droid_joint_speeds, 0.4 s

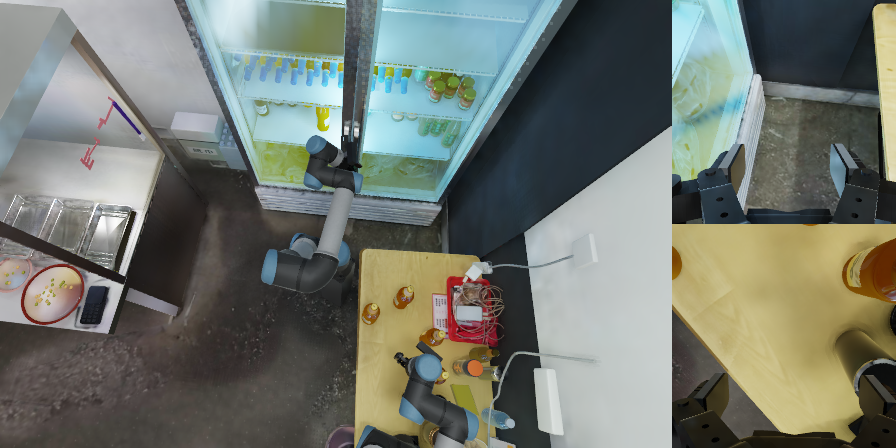R joints -204 -116 116 -89 -89 17, 100 -115 239, -3 -2 -100, 51 -86 0, 85. L joints -75 -119 120 -104 -127 69, 191 693 306, 61 -18 -78, -28 -96 0, 56. Camera -157 -30 1695, 12 35 -93, 95 -32 0

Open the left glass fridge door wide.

[0.00, 0.00, 0.00, 0.00, 0.00, 0.00, 0.00, 0.78, 0.52, -0.09, -0.22, -0.65, 0.42, 0.34]
